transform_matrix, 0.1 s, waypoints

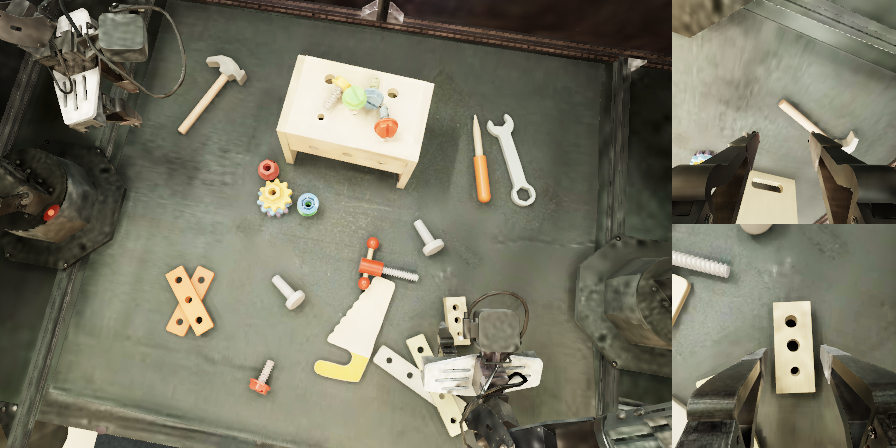R -83 -193 25, 60 13 -79, 21 -98 1, 42. L 152 341 115, 11 -29 -95, 94 35 0, 42. Camera -104 -7 695, 21 4 -98, 17 -99 0
right matrix: 0.771 0.215 0.600 -0.083 0.173 -0.977 0.128 -0.193 0.613 0.005 -0.790 0.025; gripper: 0.042
left matrix: -0.328 0.939 0.107 0.152 0.894 0.345 -0.285 0.341 -0.305 0.002 -0.952 0.115; gripper: 0.042

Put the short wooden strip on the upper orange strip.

right matrix: 0.770 0.216 0.600 -0.083 0.172 -0.976 0.131 -0.193 0.615 0.003 -0.789 0.015
left matrix: -0.320 0.940 0.116 0.153 0.897 0.340 -0.282 0.341 -0.304 0.013 -0.953 0.115
